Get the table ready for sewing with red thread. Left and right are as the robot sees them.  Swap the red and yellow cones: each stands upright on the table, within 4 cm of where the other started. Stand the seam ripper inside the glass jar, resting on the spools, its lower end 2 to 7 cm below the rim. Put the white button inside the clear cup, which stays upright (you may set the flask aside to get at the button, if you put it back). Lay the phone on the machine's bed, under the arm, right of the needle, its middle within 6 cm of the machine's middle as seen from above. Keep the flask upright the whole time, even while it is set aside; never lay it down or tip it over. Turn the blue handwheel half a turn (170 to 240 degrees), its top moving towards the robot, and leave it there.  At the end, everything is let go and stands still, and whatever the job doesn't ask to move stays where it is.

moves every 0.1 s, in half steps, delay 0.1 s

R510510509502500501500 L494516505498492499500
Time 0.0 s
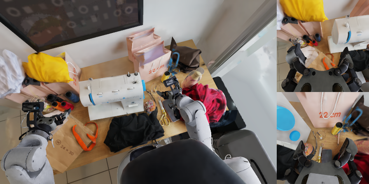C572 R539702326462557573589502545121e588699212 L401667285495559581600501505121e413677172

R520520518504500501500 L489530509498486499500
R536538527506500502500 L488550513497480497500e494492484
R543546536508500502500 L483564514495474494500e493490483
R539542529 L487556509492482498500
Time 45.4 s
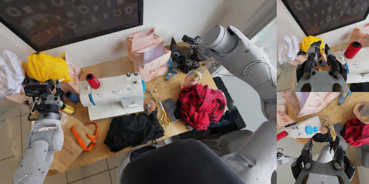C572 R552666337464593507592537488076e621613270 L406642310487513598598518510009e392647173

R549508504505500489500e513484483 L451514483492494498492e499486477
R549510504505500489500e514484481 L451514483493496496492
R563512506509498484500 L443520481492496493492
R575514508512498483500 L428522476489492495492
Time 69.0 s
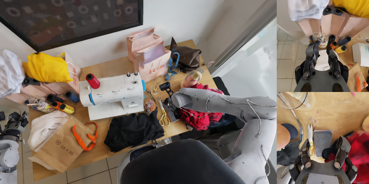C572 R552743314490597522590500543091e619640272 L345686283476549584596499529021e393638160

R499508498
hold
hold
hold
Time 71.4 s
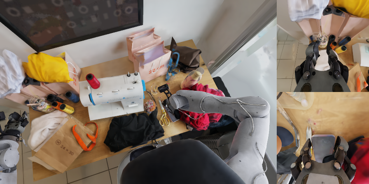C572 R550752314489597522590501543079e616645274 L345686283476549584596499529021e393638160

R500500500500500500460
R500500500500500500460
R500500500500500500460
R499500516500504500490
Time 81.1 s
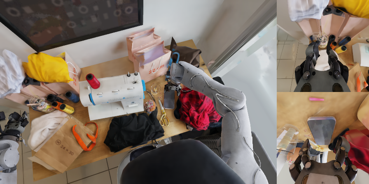C572 R557745328498597477599500489089e594645283 L345686283476549584596499529021e393638160

R494516500e484504504
R498516501
R497514503
R496516499
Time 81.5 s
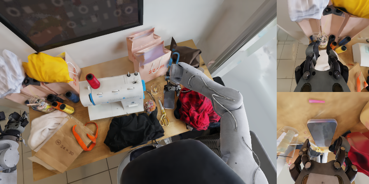C572 R557748328497597478599500489089e593646283 L345686283476549584596499529021e393638160

R497516497
R495518496
R494514498
R494514498
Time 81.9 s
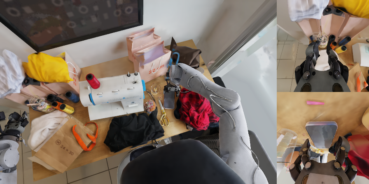C572 R557750328498597477599500489089e591648283 L345686283476549584596499529021e393638160

R496514499
R496514499
R494510500
R494506500499500502460
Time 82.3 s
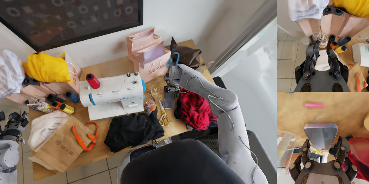C572 R557752328498597477599500489089e590649283 L345686283476549584596499529021e393638160

R494504498499500502460
R495504496500500500460
R495504496500500500460
R495504496499500502460
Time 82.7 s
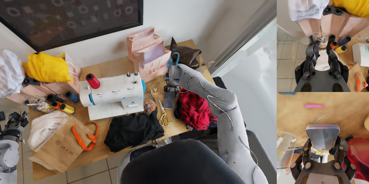C572 R557752328498597477599500489080e590649283 L345686283476549584596499529021e393638160

R497504497
R497504497
R497504497
R497504497
R497504497
R497504497
R497504497
R497504497
R497504497500498500514
R497504497500498500506
R497504497500498500505
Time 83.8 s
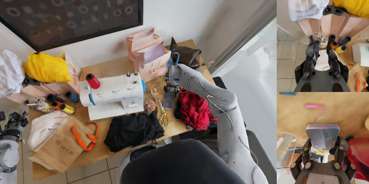C572 R556753328497597477599500488087e590649283 L345686283476549584596499529021e393638160

hold
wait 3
R499502496
R500506494
R502504494
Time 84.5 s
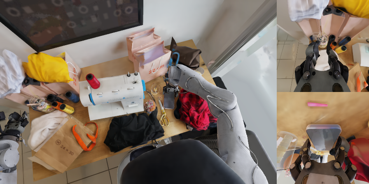C572 R555753327497597478600501490086e589650283 L345686283476549584596499529021e393638160

R502502499
R504498501500502500460
R504498501500502500460
R504500501498502499460
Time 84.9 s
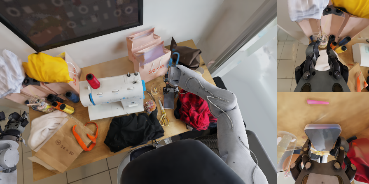C572 R555754327497597477600501490083e590650283 L345686283476549584596499529021e393638160

R504500501500502500460
R500500500500500500460
R498496499
R500494500
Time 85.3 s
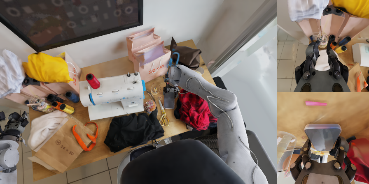C572 R556754327497597477599501490083e590650283 L345686283476549584596499529021e393638160

R500492500
R500490500
R501492502
R503496505
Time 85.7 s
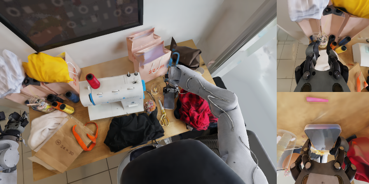C572 R556753326497597477600501490083e590649283 L345686283476549584596499529021e393638160

R503496503
R501496502
R501498502
R501498502
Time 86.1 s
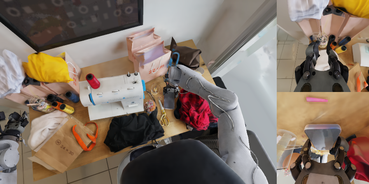C572 R556753326497597477599501490082e590649283 L345686283476549584596499529021e393638160

hold
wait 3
R500494500
R500490500
R501486502
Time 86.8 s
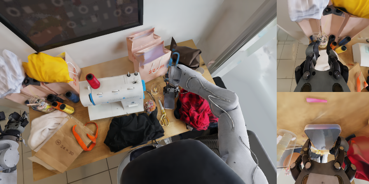C572 R556752327497597477599500490082e591649283 L345686283476549584596499529021e393638160

R502486501
R502486501
R500488500
R500494500
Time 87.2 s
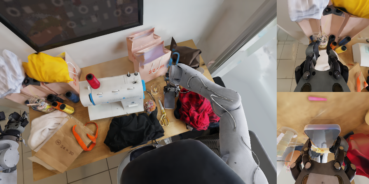C572 R556749327497597477599500490080e592647283 L345686283476549584596499529021e393638160

hold
hold
hold
R502508501
R502514501
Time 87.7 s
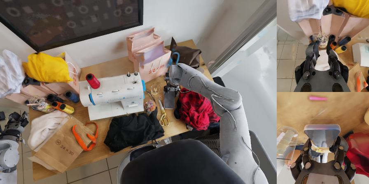C572 R556749327497597477599500489080e592647283 L345686283476549584596499529021e393638160

R499520498
R495520496
R495514496499498502514
R496506499499498502508
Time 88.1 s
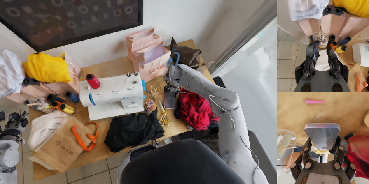C572 R557751327498597477599500489080e591648283 L345686283476549584596499529021e393638160

R496504499499498502507
R494504498
R495504496
R495502496
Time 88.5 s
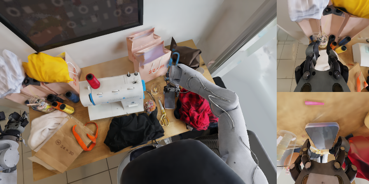C572 R557752327498597477599500489088e590649283 L345686283476549584596499529021e393638160

R496504493496500501500
R496504486494500500500
R497506482491498502500
R499504483489498501500
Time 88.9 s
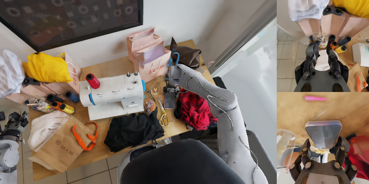C572 R556752325497596474599500489088e589649283 L345686283476549584596499529021e393638160

R500504485490500499500
R500504487492500500500
R498504487491498502500
R499504489494498500500
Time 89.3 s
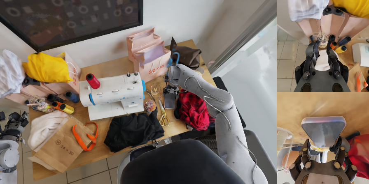C572 R555753322496594466600500490088e587651283 L345686283476549584596499529021e393638160

R500504494
R499504496498500499500
R501504496
R501504498
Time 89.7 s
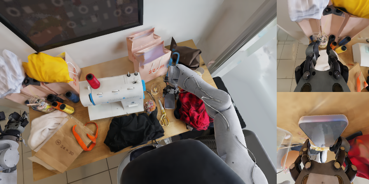C572 R555753321497594465600500490088e585652283 L345686283476549584596499529021e393638160

hold
hold
R501502498500500500460
R501500498500500500460
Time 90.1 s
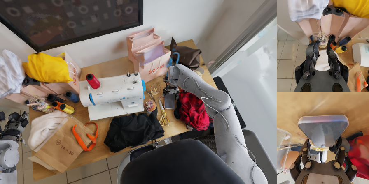C572 R555753321497594465600500490085e585652283 L345686283476549584596499529021e393638160

R500500500500500500460
R500500500498500499460
R502502501500500500460
hold
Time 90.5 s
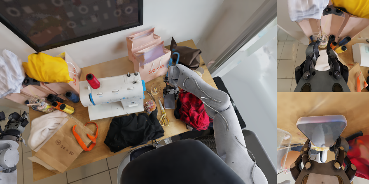C572 R555753321497593464600500490083e585652283 L345686283476549584596499529021e393638160

hold
hold
hold
R500496500
R500490500
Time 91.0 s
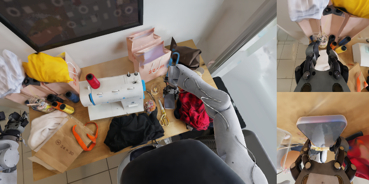C572 R555753321496594465600500491083e586652283 L345686283476549584596499529021e393638160

R502486501
R503482505
R504484507
R502488507
